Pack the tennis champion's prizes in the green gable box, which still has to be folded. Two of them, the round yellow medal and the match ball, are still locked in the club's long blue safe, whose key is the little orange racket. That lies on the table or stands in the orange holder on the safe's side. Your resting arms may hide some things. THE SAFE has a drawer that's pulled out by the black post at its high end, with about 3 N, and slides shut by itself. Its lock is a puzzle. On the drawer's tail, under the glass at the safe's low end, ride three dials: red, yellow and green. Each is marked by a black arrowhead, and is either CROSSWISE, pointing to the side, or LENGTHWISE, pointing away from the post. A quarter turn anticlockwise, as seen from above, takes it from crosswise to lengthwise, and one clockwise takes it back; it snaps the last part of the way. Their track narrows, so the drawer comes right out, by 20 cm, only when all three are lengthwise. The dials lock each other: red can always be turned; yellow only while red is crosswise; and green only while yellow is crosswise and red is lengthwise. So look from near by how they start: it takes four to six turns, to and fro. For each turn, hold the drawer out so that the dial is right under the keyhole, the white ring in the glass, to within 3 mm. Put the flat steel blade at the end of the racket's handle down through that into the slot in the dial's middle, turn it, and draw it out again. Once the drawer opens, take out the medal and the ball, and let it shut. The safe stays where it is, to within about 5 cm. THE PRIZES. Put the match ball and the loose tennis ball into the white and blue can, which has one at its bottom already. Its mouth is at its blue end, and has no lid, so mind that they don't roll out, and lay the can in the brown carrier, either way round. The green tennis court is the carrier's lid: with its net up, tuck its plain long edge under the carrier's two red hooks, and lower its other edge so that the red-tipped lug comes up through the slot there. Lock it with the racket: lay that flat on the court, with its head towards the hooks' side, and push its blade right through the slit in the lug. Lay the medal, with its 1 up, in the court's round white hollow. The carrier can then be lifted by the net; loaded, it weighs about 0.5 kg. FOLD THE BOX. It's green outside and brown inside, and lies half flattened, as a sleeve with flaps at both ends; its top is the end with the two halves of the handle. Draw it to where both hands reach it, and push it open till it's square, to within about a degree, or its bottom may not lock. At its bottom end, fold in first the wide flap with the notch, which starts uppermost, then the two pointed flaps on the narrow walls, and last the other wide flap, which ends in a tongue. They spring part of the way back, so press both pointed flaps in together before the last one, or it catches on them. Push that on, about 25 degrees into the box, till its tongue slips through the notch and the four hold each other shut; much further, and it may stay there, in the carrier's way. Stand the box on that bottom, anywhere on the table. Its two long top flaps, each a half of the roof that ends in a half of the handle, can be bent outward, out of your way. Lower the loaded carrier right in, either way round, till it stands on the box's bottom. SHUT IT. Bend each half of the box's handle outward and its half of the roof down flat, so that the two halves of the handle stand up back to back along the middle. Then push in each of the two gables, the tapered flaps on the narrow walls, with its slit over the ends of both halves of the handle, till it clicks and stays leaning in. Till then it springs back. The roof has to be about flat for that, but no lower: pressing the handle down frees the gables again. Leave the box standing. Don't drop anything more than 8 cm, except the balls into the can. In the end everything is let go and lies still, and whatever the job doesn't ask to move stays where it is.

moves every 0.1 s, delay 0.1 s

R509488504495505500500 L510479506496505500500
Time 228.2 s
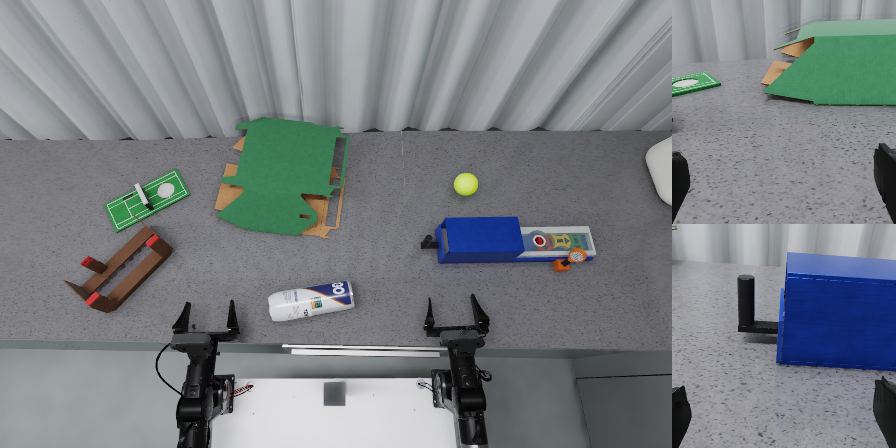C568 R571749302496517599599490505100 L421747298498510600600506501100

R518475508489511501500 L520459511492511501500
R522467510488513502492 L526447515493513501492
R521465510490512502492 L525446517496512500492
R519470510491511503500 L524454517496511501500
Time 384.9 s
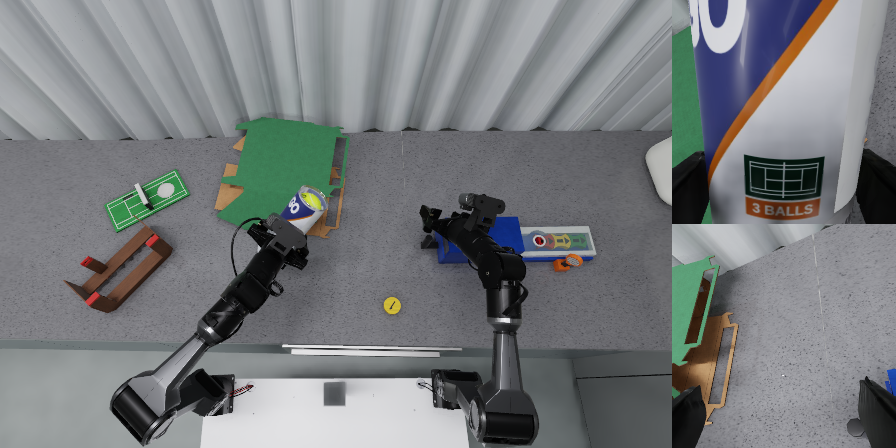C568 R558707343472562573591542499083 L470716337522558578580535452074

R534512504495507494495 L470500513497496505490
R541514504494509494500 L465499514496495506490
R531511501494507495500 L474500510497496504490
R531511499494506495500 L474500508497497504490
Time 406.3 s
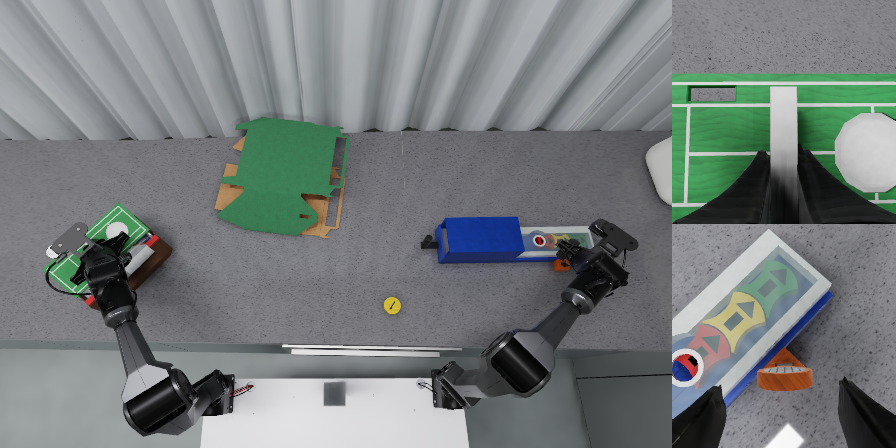C568 R648735324534586538573501432061 L357727326443568546563500577012

L503510496498500497490
L503509497498500497490
L504509498
L504511498
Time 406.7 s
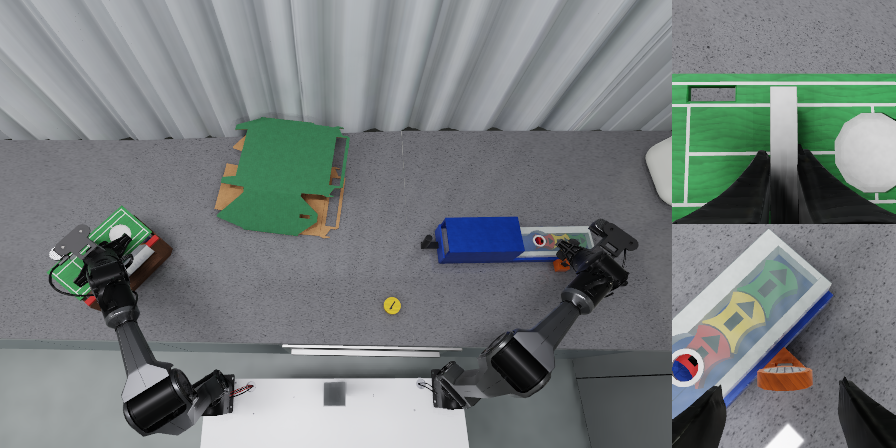C568 R648735324534586538573501432061 L358729325445570545563500577012

L503509498
L502505500
L502504500
L502504500
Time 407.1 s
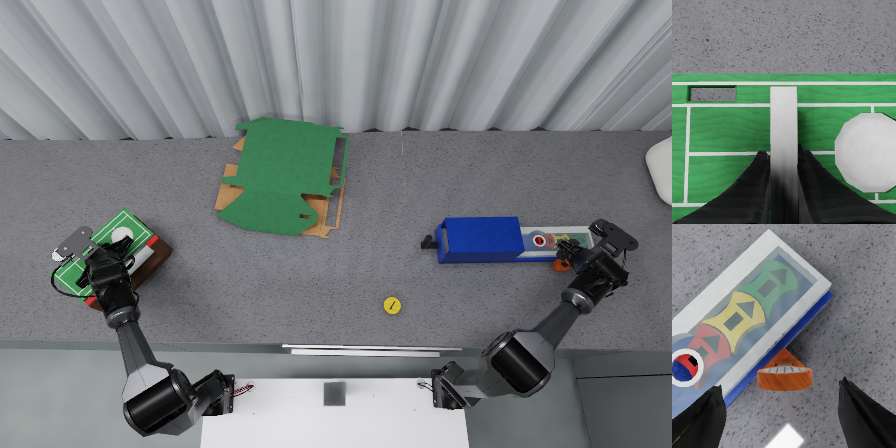C568 R648735324534586538573501432061 L358731325445571545563500577012

L502504500
L502504500
L501503500
L501503499
L501503499
L501503500
L501503500
L501503500
L501503500
L502503500499499498490
L503502500499499497490
L502502501499499498490
L502502501499498498490
L503504500
L504506500
L505506499498499497490
L507507497498499497490
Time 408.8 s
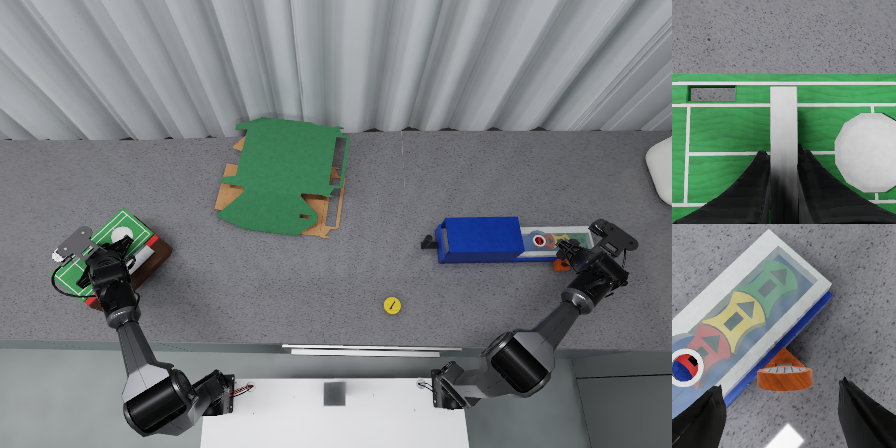C568 R648735324534586538573501432061 L358731325445571544562500578012

L509507495498500497490
L511507493498500497490
L511506492497500496490
L511506492496499496490
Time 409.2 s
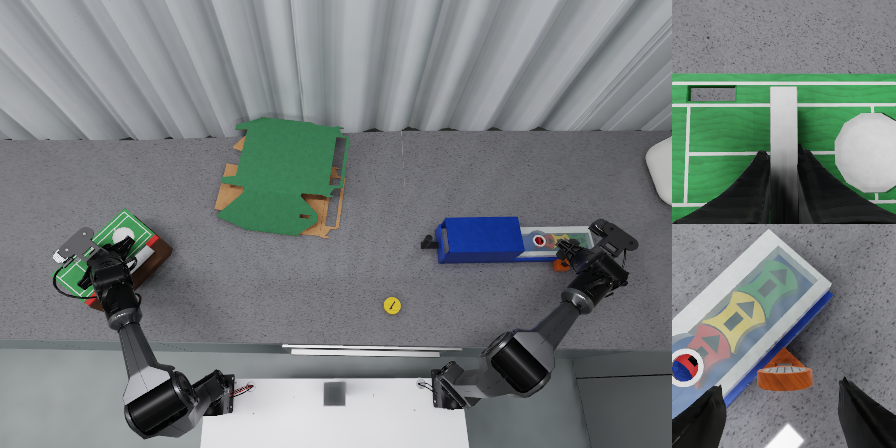C568 R648735324534586538573501432061 L359731324445571545563500578012

L509506493496499496490
L507506495497499496490
L505505496497499497490
L504505496497499497490
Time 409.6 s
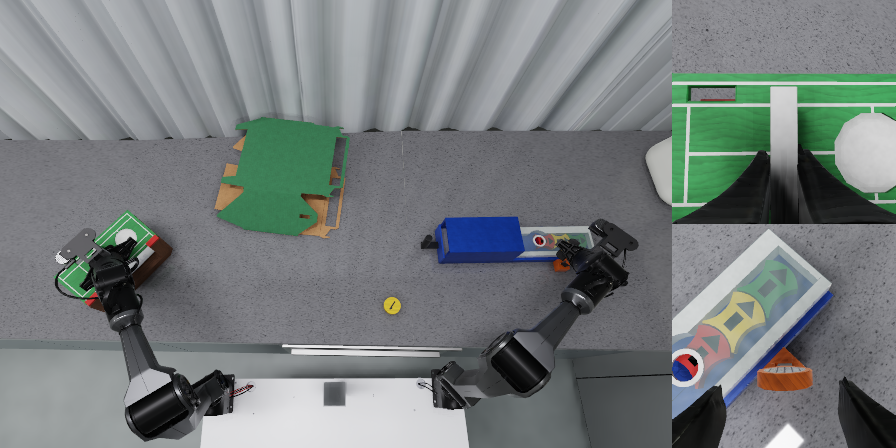C568 R648735324534586538573501432061 L361731323446572544563500578012

L505505496497499497490
L504505496497499497490
L504505496497499497490
L504505497497499498490
L504505497497499498490
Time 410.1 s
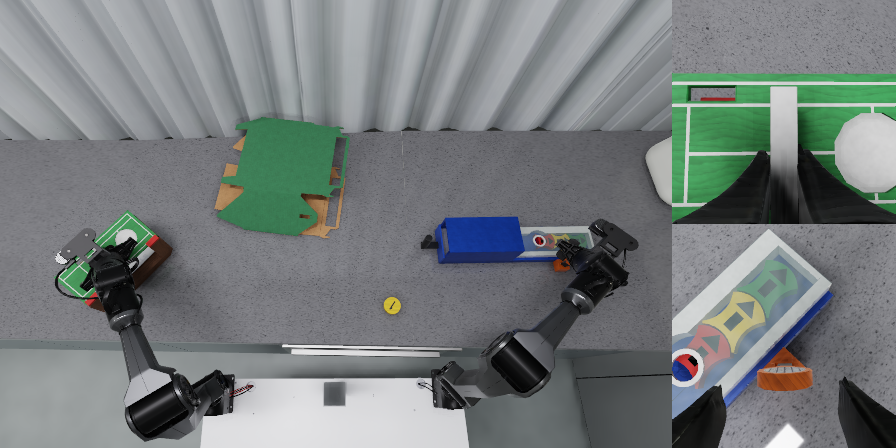C568 R648735324534586538573501432061 L361731323446572543563500578012

L504505497498499498490
L504505497498500498490
L504505497498500498490
L504505497497500498490
L504505497498500498490
L504505498498501498490
L503506499495501495490
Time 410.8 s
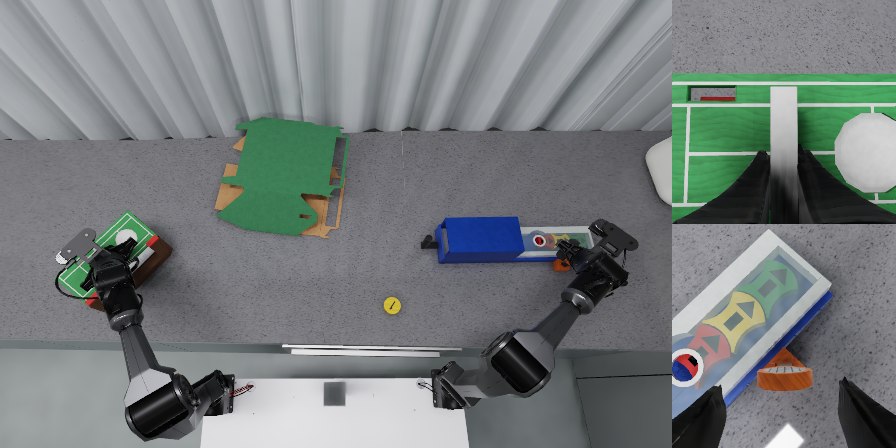C568 R648735324534586538573501432061 L361731323446572543562500578012

L502507499493501492490
L500508500491500490490
L499509500490500489490
L499509500490500489490
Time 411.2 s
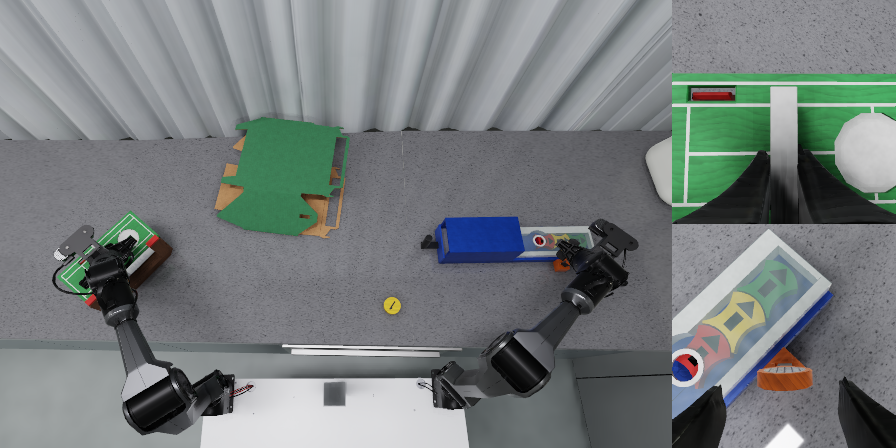C568 R648735324534586538573501432061 L361731324451578540563500577012

L499509500491500489490
L500509500491501490490
L501508500491501489490
L502507500493501492490
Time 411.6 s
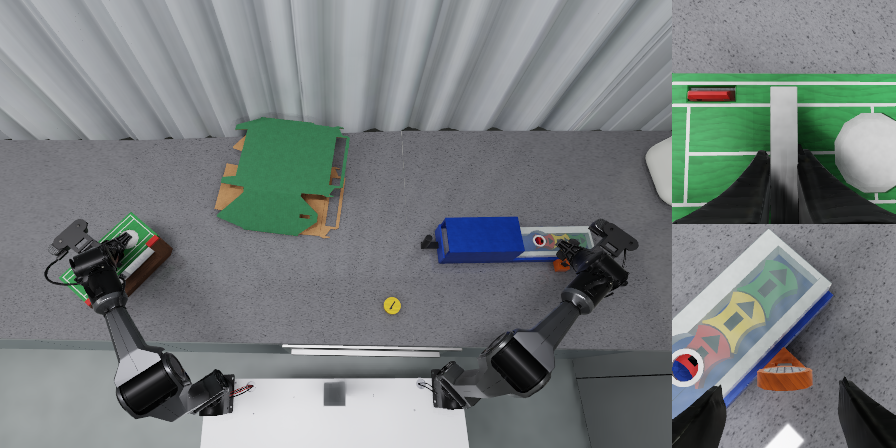C568 R648735324534586538573501432061 L360733324459585533563500578012

L502505499495501495490
L503504499497501497490
L503503499498501497490
L503503498498501498490
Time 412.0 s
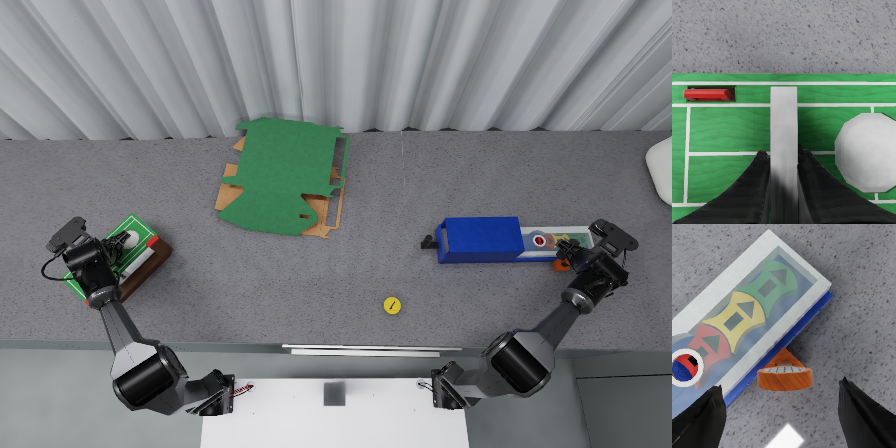C568 R648735324534586538573501432061 L360733325463588530563500578012

L503503498498501498490
L503503498498501498490
L503503499498501498490
L503503499498501498490
L503503498498501498490
L503503498498501498490
L503503499498501498490
L503503499498501498490
L503503498498501498490
L503503498498501498490
R505511503505500496500 L505506497496501496529
R509521506510500491500 L508510495494501494529
R511523507509500491500 L513495491497502496521
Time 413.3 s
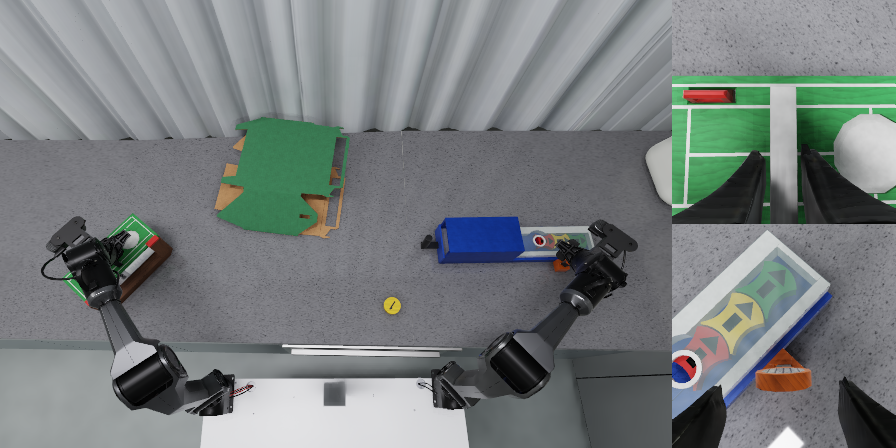C568 R649736324536585539573501431061 L360734325463588530563500578028

R510518509507500494500 L518480486501502499500
R508509508505500497500 L518473486503503501500
R507507507503500498500 L523468489504505502500
R507510507 L529469494504507502500
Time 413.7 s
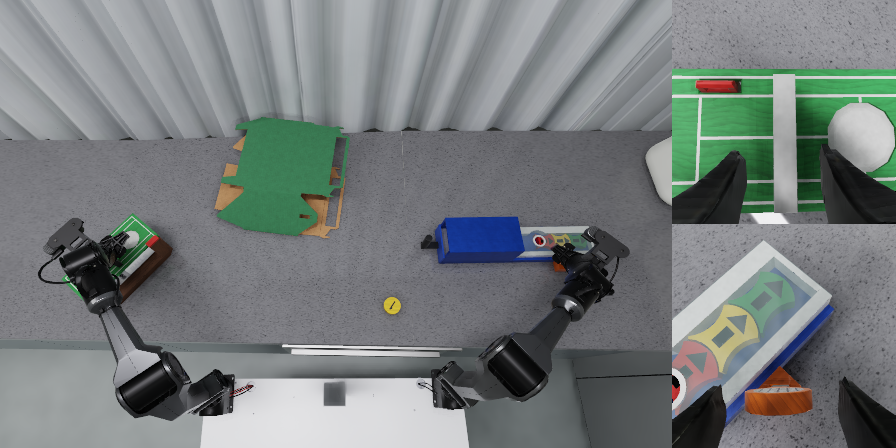C568 R651741326541579545573501432061 L362728322462586533563498577040

R506512506 L527475497503507501500
R504510505 L530488508501510500500
R502507504 L534500517499513499500
R501505504 L538507525498516498500
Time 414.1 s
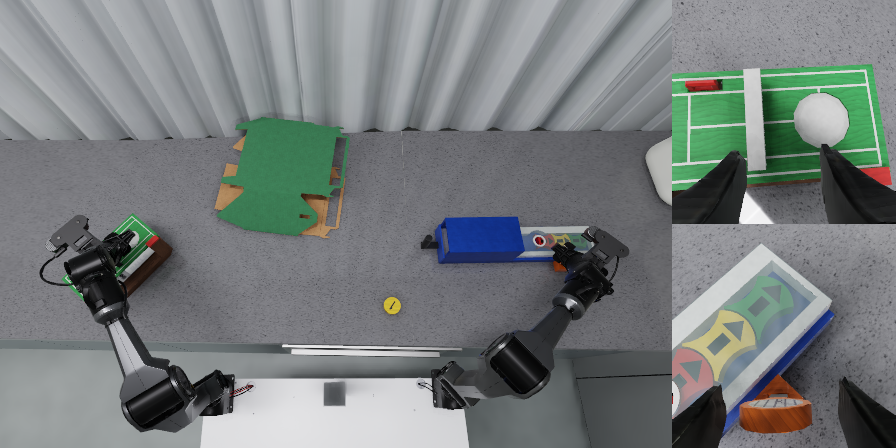C568 R652743326541579545573501431061 L370720324462583541569497572040

R501505503 L529507519498513498500
R501505503501500500460 L530509520498513499500
R501505503501500500460 L534511522498514499500
R501505503501500500460 L539512525498516499500
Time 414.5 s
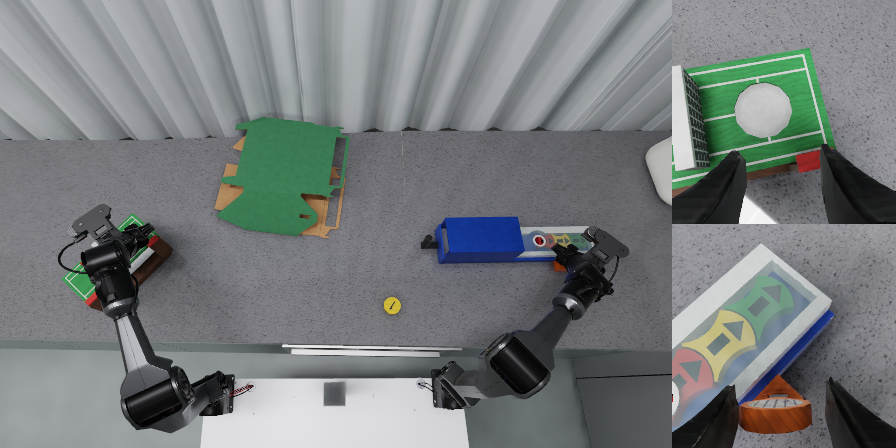C568 R652743326541579545573501431041 L379720330468583546578496562040

R501505503501500500466 L530512518497513499500
R501501503501500500466 L531512517497513499506
R501496503501500500466 L536513517497514499506
R501491503 L542513520498516499500
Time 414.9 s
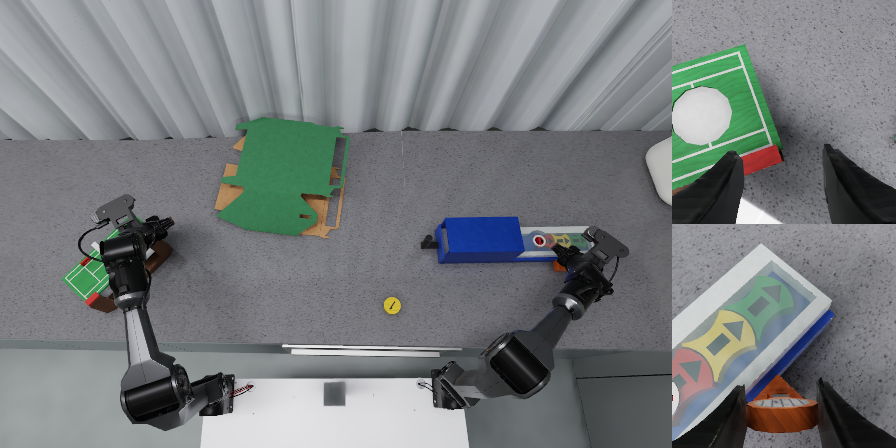C568 R652743326542579545573501431036 L388722337474583550586497550044

R501491503 L534512515498512499500
R500487502 L535512513498512499500
R499483501 L538512512498513499500
R498480500 L544512513498515499500
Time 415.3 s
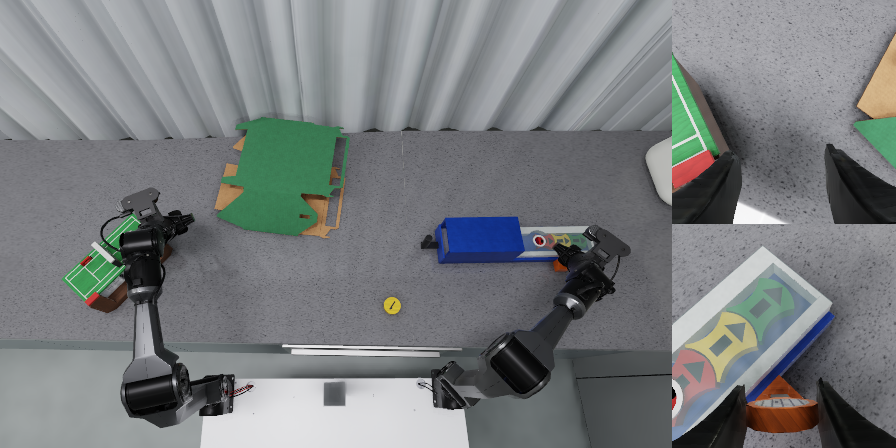C568 R652742327541579545573501432036 L399724343480582553592497538045

R498483500 L534511510497512499500
R495479497 L536511508497513499500
R492476493 L540511508498514499500
R489473490 L546510509499515499500
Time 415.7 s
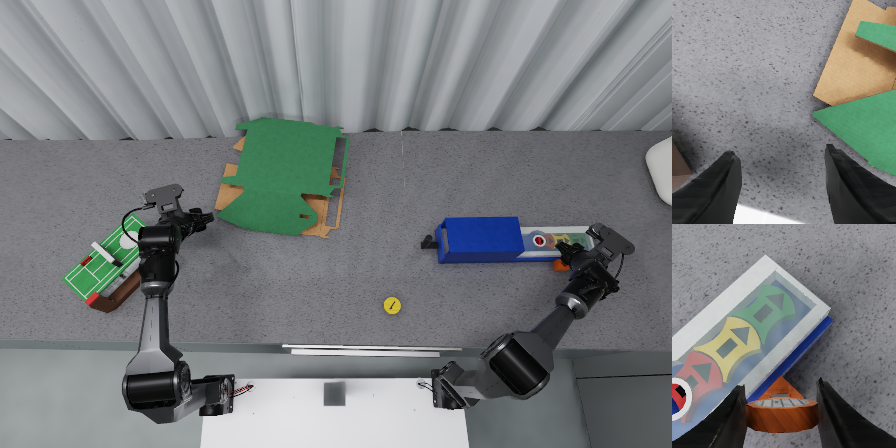C568 R652738326541579545573501432036 L410726346487583555597498526045

R492477492 L536509506498512499500
R496485495 L537510503498512499505
R499491497 L540511502498513499505
R500494498 L547511502498515499500
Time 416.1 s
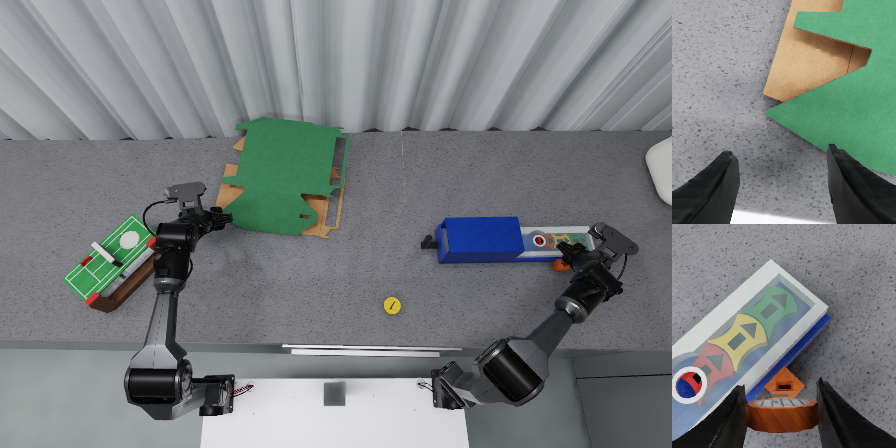C568 R649733325541579546573501432036 L421728349494583556599498513048

R500494498 L537510501498512499500
R501494498 L537510499498512500500
R501494498 L541510497498513500500
R501494498 L547510497498514500500
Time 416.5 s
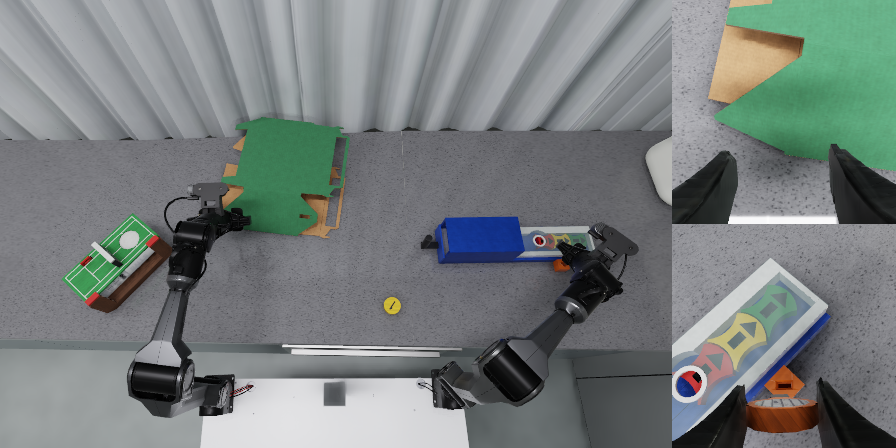C568 R649733324541579546573502432036 L433730351501583556600498500049

R500494499 L536509497498511500500
R500494499 L536509495498511499500
R500494499 L540508493499513499500
R500495499 L546510491499515499500
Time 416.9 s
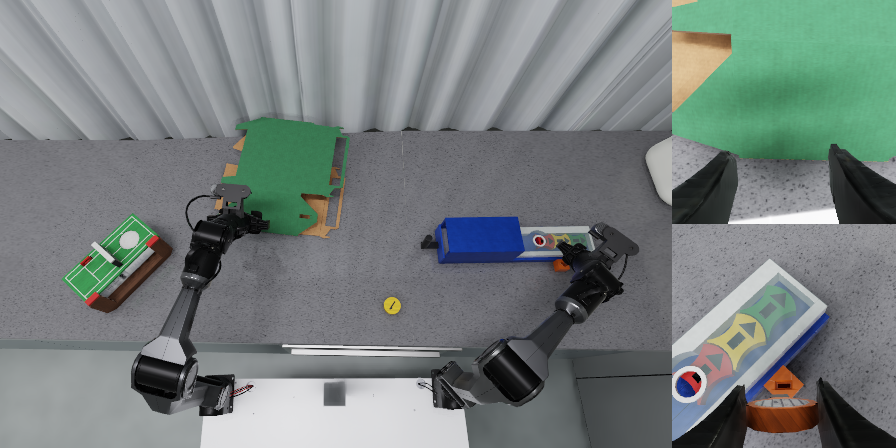C568 R649732324541579546573502432036 L444732351508583556599499488049

R500495499 L537509491498511500500
R500496499 L536509489498511500505
R500496499 L539508488498512500505
R500496499 L544509486498514499500
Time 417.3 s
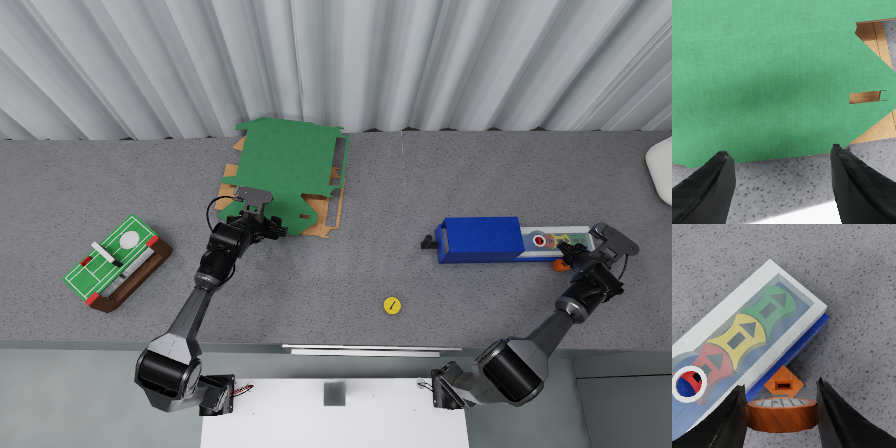C568 R649732324541579546573502432036 L456735349515583554597499475052

R500496499 L534508488498511500500
R501496499 L534507486499511499500
R501497499 L538508483499512499500
R501497499 L543509481499514500500
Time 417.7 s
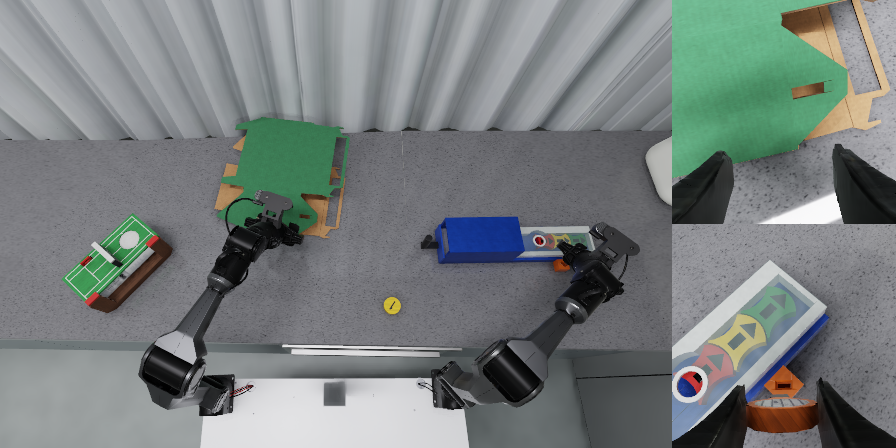C568 R649732324541579546573502432036 L467737346521583552593499464054

R500498500 L534507484498511500500
L533507482498511500500
L535507479498511499500
L541506476499513499500
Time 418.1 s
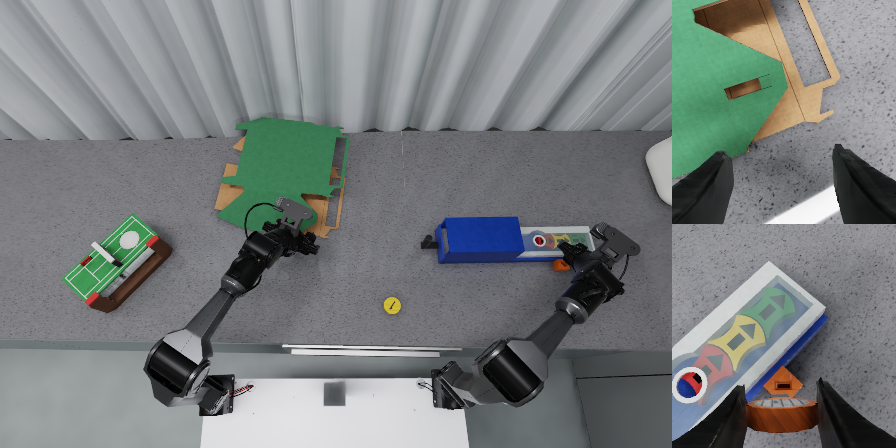C568 R649731324541579546573502431036 L478739342526583549588500453054

L532505480498511499500
L531507478498511499505
L533507475498512500505
L538507472499513499500
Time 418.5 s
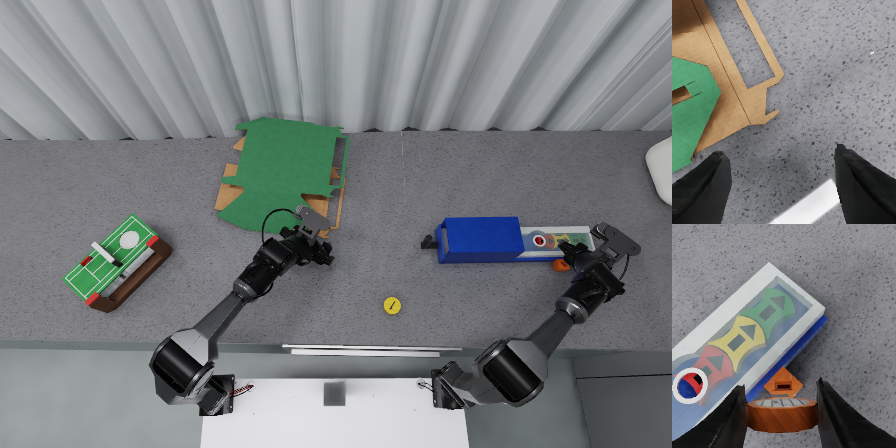C568 R649731324541579546573502431036 L489741337532583546582500443057

L529506476498510499500
L529506475498510499500
L530506472498511500500
L535507467499513500500
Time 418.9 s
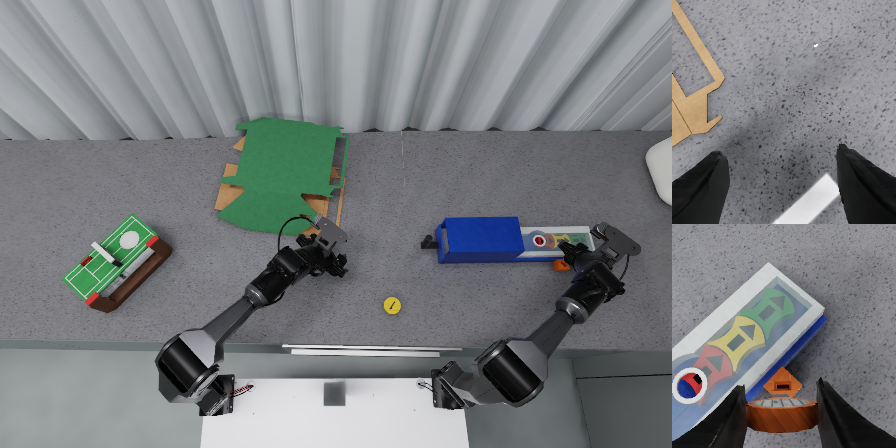C568 R649731324541579546573502431036 L498743331537583542575500434058

L527505473499511500500
L525505472499510499500
L526506469498511499500
L530507464498513500500
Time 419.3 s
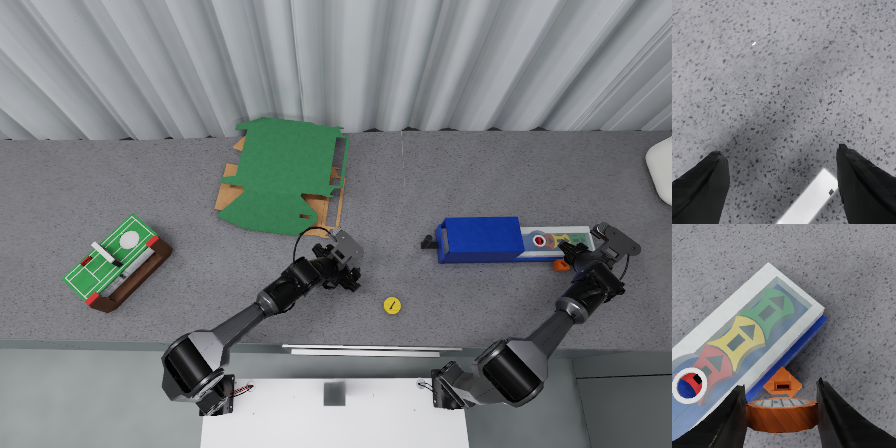C568 R649731324541579546573502431036 L508745323541583538567500426058

L524505471498510500500
L523504470499510500505
R499501499 L525503467499511499505
R499501499499499501490 L527503464500512499500
